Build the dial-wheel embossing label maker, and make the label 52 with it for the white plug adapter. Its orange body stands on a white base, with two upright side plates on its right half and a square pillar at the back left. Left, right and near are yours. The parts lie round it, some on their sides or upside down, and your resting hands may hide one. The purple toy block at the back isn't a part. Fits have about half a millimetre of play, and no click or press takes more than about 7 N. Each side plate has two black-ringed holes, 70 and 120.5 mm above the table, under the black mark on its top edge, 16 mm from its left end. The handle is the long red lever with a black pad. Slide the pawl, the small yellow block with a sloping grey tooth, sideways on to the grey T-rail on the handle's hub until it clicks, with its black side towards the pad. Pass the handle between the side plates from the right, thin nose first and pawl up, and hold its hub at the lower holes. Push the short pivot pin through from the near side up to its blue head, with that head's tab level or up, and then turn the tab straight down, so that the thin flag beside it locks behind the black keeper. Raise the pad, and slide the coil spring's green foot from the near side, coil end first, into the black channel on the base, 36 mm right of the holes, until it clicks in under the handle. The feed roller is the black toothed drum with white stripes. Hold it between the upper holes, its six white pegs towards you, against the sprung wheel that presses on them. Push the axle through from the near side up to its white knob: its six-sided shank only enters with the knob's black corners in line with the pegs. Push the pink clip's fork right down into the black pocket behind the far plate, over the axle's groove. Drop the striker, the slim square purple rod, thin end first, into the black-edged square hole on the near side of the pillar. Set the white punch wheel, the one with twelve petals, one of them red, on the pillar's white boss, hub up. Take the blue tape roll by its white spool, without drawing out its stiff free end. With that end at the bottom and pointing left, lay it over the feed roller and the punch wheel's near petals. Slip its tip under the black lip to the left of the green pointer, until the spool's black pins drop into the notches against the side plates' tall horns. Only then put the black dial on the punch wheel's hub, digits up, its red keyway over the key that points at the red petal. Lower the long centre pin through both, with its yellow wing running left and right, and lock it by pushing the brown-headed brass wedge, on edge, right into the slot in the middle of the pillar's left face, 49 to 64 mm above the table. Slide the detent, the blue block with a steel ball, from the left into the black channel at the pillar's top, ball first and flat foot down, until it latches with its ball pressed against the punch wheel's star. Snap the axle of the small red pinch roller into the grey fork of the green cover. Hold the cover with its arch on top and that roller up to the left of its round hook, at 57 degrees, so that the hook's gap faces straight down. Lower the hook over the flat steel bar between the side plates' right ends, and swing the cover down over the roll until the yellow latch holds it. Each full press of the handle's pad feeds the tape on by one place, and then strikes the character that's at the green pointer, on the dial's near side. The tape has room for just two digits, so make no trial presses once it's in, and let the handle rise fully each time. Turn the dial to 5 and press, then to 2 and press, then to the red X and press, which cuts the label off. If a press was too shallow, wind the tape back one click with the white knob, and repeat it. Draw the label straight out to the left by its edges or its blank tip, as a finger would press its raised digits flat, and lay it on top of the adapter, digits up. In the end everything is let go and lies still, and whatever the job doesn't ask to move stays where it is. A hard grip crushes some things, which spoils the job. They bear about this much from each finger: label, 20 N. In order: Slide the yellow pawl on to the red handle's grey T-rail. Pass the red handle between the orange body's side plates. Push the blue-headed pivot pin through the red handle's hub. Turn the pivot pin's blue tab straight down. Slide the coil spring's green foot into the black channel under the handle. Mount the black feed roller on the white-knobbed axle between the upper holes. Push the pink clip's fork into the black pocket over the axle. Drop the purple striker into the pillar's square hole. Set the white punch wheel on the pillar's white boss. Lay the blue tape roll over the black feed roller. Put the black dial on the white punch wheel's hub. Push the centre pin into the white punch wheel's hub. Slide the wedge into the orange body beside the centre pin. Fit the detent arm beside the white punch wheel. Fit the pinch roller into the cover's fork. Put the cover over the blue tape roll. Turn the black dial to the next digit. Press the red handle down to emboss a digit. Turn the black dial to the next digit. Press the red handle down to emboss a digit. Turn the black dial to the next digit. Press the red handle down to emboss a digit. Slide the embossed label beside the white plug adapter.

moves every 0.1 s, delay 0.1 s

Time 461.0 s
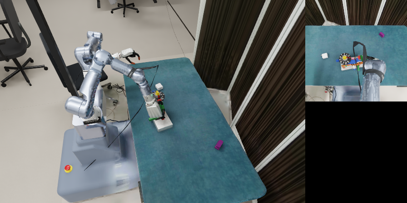C547 R514723443570531564522577440024e437628440 L466726568567568470574442534043e396669565

hold
R499501502
R499501502
hold
hold
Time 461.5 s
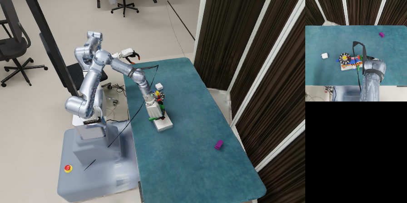C547 R514723443570531565522577440024e437628440 L466726568567568470574442534043e396669565

hold
hold
hold
R499501501
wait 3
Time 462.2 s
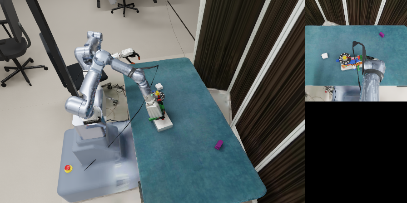C547 R514724444570531565522577440024e437628440 L466726568567568470574442534043e396669565

hold
R500500501
R500500502
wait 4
R500500501
hold
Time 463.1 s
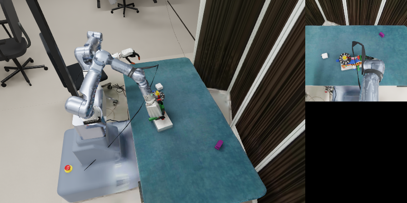C547 R514724444570531564522577440024e436628440 L466726568567568470574442534043e396669565

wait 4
R500500501
R500500502
hold
hold
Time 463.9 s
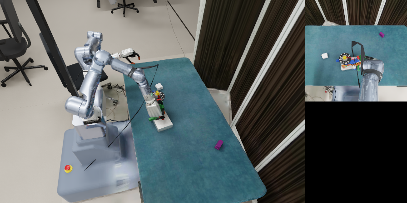C547 R514724444570531564522577440024e436629440 L466726568567568470574442534043e396669565

hold
hold
R501501500
R501502500
R501502500
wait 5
R501501500
R501502500
hold
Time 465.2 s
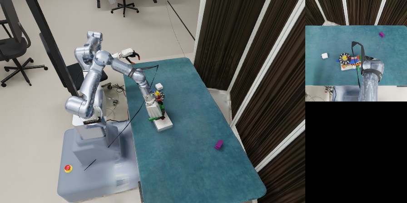C547 R514725444570531564522577440024e437629441 L466726568567568470574442534043e396669565

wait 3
R500501500
R500502500
hold
hold
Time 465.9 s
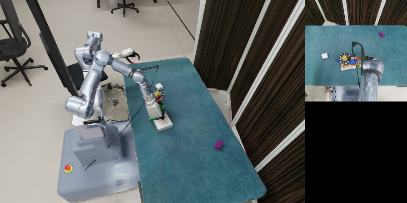C547 R514725444570531565522577440024e437629441 L466726568567568470574442534044e396669565

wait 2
R500502499
R500503499
R500502499
hold
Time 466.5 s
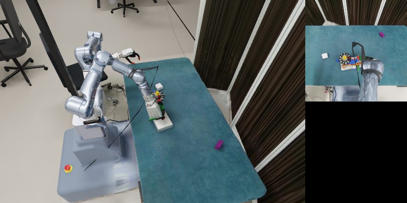C547 R514726444570531565522577440024e437630441 L466726568567568470574442534044e396669565

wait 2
R499501499
R499503499
R500503499
R500503499
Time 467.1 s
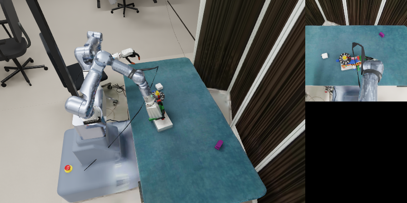C547 R514727444570531565522577440024e437630441 L466726568567568470574442534044e396669565

R499504499
R499503499
R499503499
R500500500
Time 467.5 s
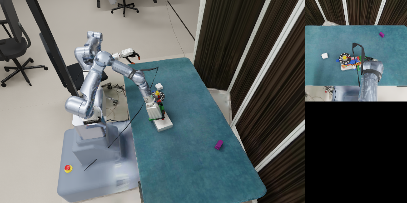C547 R514727444570531565522577440024e437630441 L466726568567568470574442534044e396669565

hold
R499500499
R499499499
R499498499
R498497499
R498498499
R499498499
R499499499
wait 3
R498500499
R498501498
R499502498
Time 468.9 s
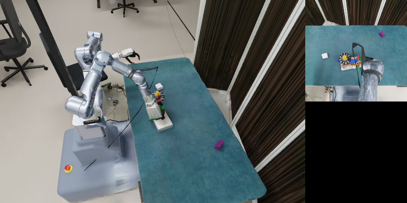C547 R513727444570530565522577440024e437630441 L466726568567568470574442534044e396669565

R499502498
R499501499
hold
R499502499
R499502498
R499501499
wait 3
R499501500
R499502500
R500501500
hold
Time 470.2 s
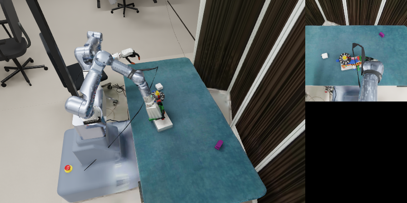C547 R513727444570531565522577440024e437630441 L466726568567568470574442534044e396669565

hold
hold
R500501501
R501501501
hold
R502500501
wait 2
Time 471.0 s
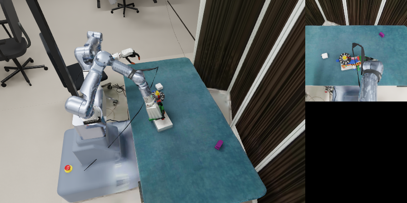C547 R513727444570531565522577440024e437631441 L466726568567568470574442534044e396669565

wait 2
R501499501
R500499500
R499498503496500498490
R498498506492500496490
R498499505493498497490
R498499505492498497490
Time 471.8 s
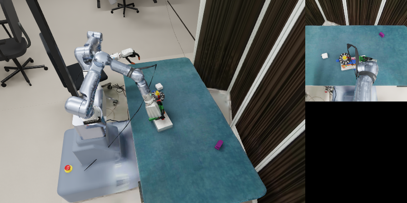C547 R513727446571533562524572434024e432635445 L466726568567568470574442534044e396669565

R498499507491500496490
R499499505493499497490
R499500505493498497490
R498500507491499496490
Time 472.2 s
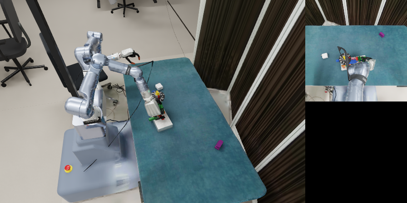C547 R512727447572536559526564428024e428640448 L466726568567568470574442534044e396669565

R498500505492499497490
R498500506492499497490
R498500507491500497490
R498500505493499498490
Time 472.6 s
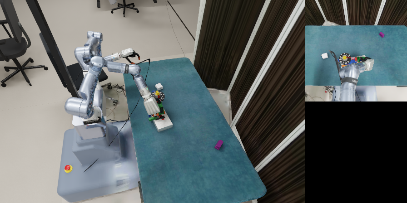C547 R511727450575540553529553420024e424648450 L466726568567568470574442534044e396669565

R498501505493499497490
R498501506491499496490
R499501505493499498490
R498501505493499498490
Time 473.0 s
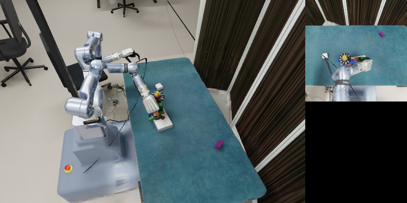C547 R510728451576542550532543416024e422654452 L466726568567568470574442534044e396669565

R498502506491500496490
R499502505493499497490e504508500
R499502505492499498490e507508499
R498502506491500497490
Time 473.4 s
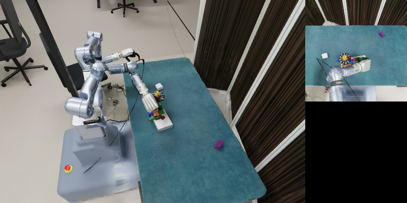C547 R510728453578544545533533411024e424659452 L466726568567568470574442534044e396669565

R498502505493499498490
R500501502497499499490
hold
hold
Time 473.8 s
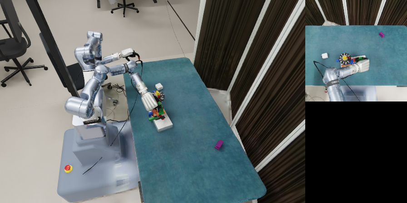C547 R509729454579545543534526410024e426662451 L466726568567568470574442534044e396669565

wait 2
R500499501500500500521
R499499501500500500521
R500499501501500500515
R500499502501500500505
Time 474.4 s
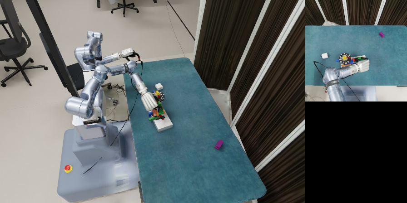C547 R509729454579545542534526409033e426662451 L466726568567568470574442534044e396669565

R500499503
R500499503
R500499502
R500499502
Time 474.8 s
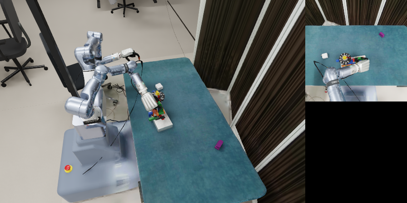C547 R509729454579545542534526410035e424661452 L466726568567568470574442534044e396669565

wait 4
R493489497499499500500
R486479493
R490483492496493501496
R496493495493487502500
R501498496492486502500
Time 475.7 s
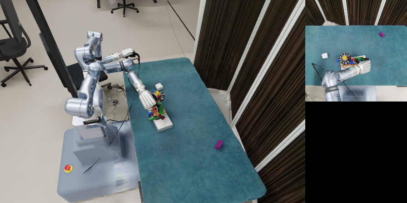C547 R506723452573549548543522412035e417658452 L466726568567568470574442534044e396669565

R503500497491485502500
R504501497491485502492
R503501498491485502492
R503501498491485502493
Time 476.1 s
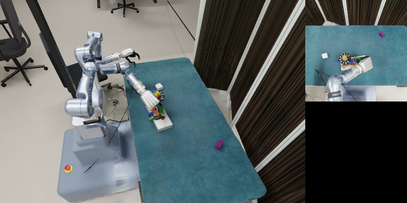C547 R507723452561557555559514420029e411657452 L466726568567568470574442534044e396669565

R503501497491484502500
R503502497491484503494
R504501497491485503495
R504500498491485502494e492502499
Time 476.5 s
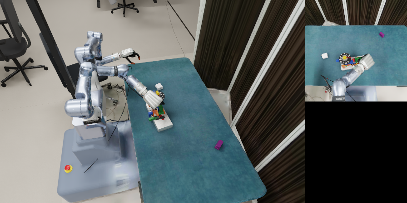C547 R508723451545567559576507435018e407656451 L466726568567568470574442534044e396669565

R503501498491485502500e494498499
R504500498492485501500
R503502498491484503500
R502502499491485503495
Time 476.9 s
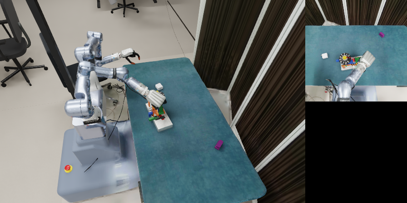C547 R510723451527577558590501456013e406654451 L466726568567568470574442534044e396669565

R503501498492486503495
R501504499495492502496
R500506501e498508501
R499508502
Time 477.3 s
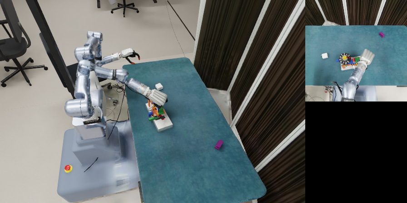C547 R510725451518582555594501467000e406653451 L466726568567568470574442534044e396669565

R500506502499499500500
R499506502
R499505501
R499503501
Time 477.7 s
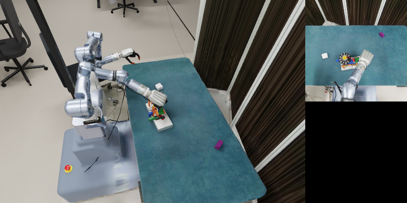C547 R510726452518582554595501468000e406655451 L466726568567568470574442534044e396669565

hold
hold
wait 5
R499501502
R499502504
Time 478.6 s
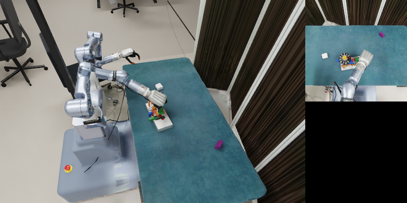C547 R510727452518582554595501468000e406656451 L466726568567568470574442534044e396669565

R498502504
R498502504
R498503504
R499502505
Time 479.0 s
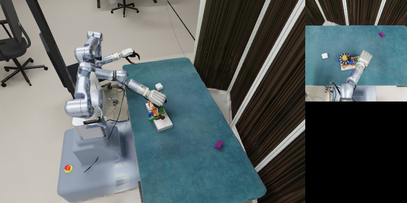C547 R509728454518582554595501468000e406656451 L466726568567568470574442534044e396669565

R499502504
R498503504
R498503504
R498504505
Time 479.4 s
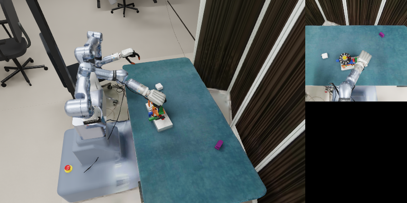C547 R509728455519582554595500467000e406657451 L466726568567568470574442534044e396669565

R497505505
R497505506
R497506506
R497507507
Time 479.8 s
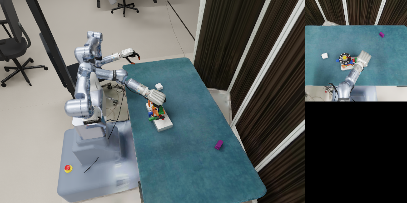C547 R509728455519582553594499467000e406657451 L466726568567568470574442534045e396669565

R500500500500500500500
hold
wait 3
R500503501501499500500
R500504501501497501500
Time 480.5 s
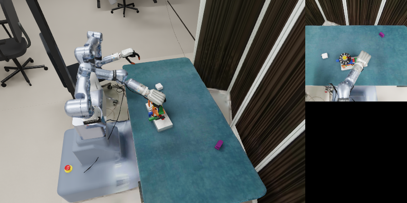C547 R509728455519582553594499467000e406657451 L466726568567568470574442534045e396669565

R499505501
R500500500500500500500
hold
hold
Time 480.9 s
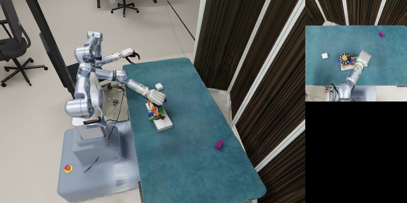C547 R509728455519582554595499468000e405657451 L466726568567568470574442534045e396669565

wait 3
R500501500
R500502500
R499502501
R499502501
hold
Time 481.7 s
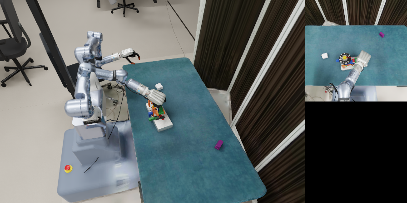C547 R509728455519582553595499468000e406657451 L466726568567568470574442534045e396669565

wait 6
R499502500
R499502501
R499502501
R498503501
R498503501
R498503501
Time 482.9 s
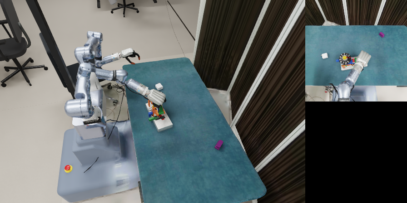C547 R509729456518582554595500468000e406657451 L466726568567568470574442534045e396669565

R498502499
R499502499
R499501499
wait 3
R499501500498500500500
R499501501497500499500
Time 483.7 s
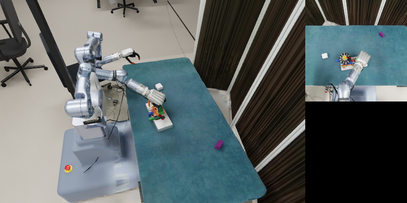C547 R508729456518582554595500468000e406658451 L466726568567568470574442534045e396669565

R499501501496500498500
R499501500496500498500
R499501500496500498500
R499501500495500497500
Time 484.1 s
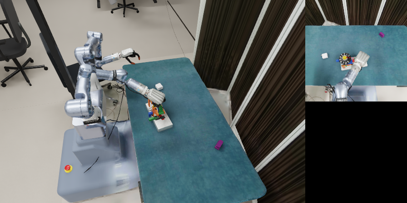C547 R508730458519585550595498468000e405660451 L466726568567568470574442534045e396669565

R499501500495500497500
R499501500495499497500
R499501500495499497500
R499502501496499498500
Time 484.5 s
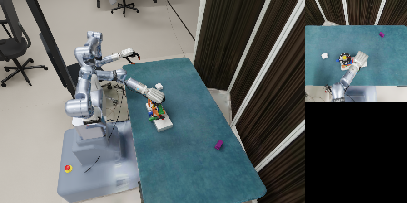C547 R508730458522587543594492468000e405664451 L466726568567568470574442534045e396669565

R498502502497499498500
R498503502497499498500
R498503502497499498500
R497504502498500499500
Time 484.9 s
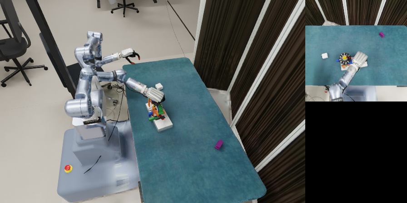C547 R508731458524589539594488469000e405667451 L466726568567568470574442534045e396669565

R497504502498500499500
R498504502
R498504503
R497505503499499500500
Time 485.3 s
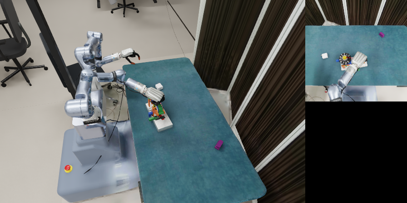C547 R507731459526589537594486469000e405669451 L466726568567568470574442534045e396669565

R497505503
R497504503
R500500500500500500500
hold
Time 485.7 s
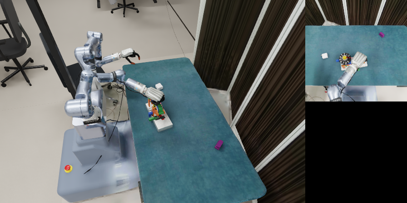C547 R508731458527590535594484469000e405669450 L466726568567568470574442534045e396669565

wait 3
R499501501
R499502502
R498502502
R498502503
R498503503
R498503503
R498502503
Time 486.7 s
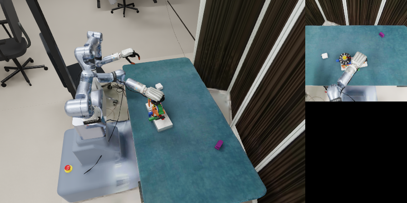C547 R507731459527590535594484469000e405670450 L466726568567568470574442534045e396669565

R498502503
R498502503
R498502503
R498502503
R499502503
R499502503
R498502503
R498503503
R498503504
R498503504
R498504505
R498504505
R498504504
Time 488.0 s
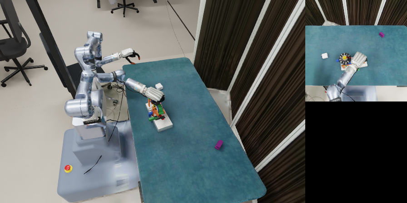C547 R507731459527590535594484468000e405669451 L466726568567568470574442534045e396669565

R498504504
R498504505
R498504505
R498504504
R498504504
R498504504
R501495498502498501500
R506487493501499503500
R504489495
R502494500
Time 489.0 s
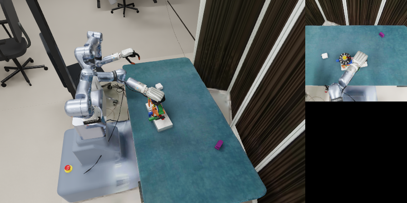C547 R508729457524591535594487469000e406667451 L466726568567568470574442534045e396669565

R501497503
R501497503
R501497503
R501497502
R500497502
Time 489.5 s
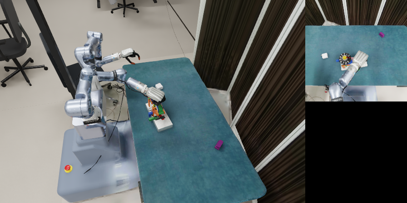C547 R509729456524590536594487469000e406666451 L466726568567568470574442534045e396669565

R500498502
hold
hold
hold
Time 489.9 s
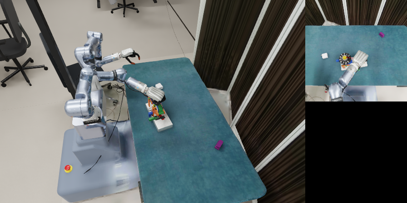C547 R509728457524590536594487469000e406666451 L466726568567568470574442534045e396669565

hold
R509496496
R518492491
R525487484502498500500
R526485482503495500500e507495501
R517490486502497500500e503501500
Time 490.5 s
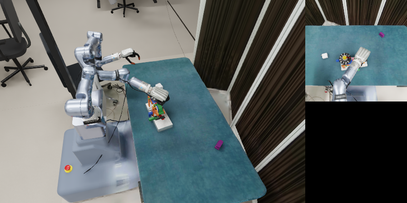C547 R516725453522590537595488472000e409664452 L466726568567568470574442534045e396669565

R515491488503497499500
R515491488503495500500
R514490486503496501500
R511492490503496501500
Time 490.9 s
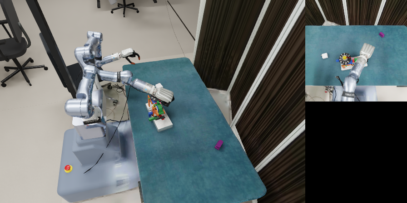C547 R523720448519588543597489479000e411662452 L466726568567568470574442534045e396669565

R507496494e504499500
R505497494e503502500
R507496495502499499500
R506497493501498500500
